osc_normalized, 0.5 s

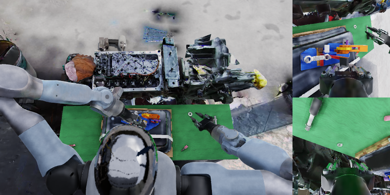R 362 -289 575, 61 44 -66, -61 79 -4, 36. L 271 -16 633, -16 -60 -78, -20 -76 62, 30. Camera -28 -38 1726, 38 1 -92, 6 -100 1

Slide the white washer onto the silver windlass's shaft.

[0.049, -0.081, -0.247, 0.090, -0.049, -0.059, 0.29, 0.000, 0.000, 0.000, 0.000, 0.000, 0.000, 1.00]
